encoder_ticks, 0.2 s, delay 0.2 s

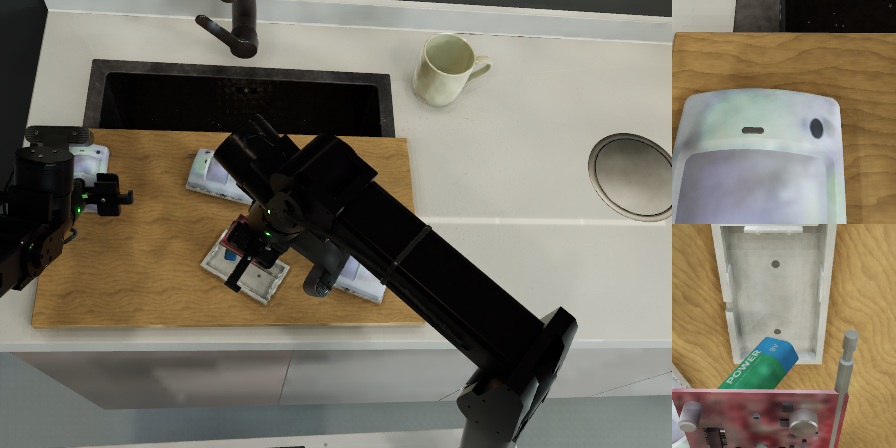R joints 43 107 108 -74 -1 167, 291 -7 149, 16 24 -96, -85 53 -1, 12. L joints -11 95 52 -1 -8 -7, 427 239 33, 71 -1 -71, -1 -100 0, 60. Camera -5 -6 862, 40 -14 -91, -5 -99 12
2541,3265,3275,1205,2033,3951,12,1922,3126,2635,2032,1959,1966,60

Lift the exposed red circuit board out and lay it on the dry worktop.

2544,3285,3344,1142,2035,3955,0,1922,3126,2635,2032,1959,1967,44
